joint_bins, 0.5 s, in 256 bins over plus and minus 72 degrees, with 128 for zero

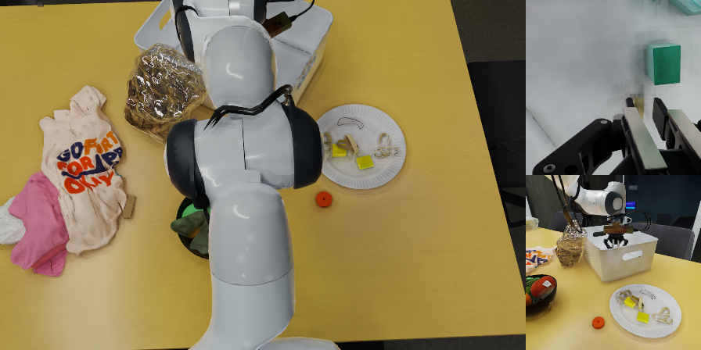R joints -4 46 0 -73 1 120 -31, 748 -51 38, 0 0 -100, -44 90 0, 23. Camera -2 -5 1014, 40 -5 -92, -14 -99 0

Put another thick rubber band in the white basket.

128 122 128 132 128 118 128 67
